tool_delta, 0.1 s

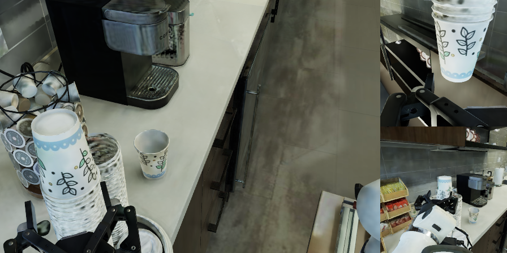R -158 387 305, -33 -21 92, -94 -2 -34, 88. Camera 763, 0 66 75, 100 0 0

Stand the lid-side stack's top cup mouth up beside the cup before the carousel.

R502498539499501500499
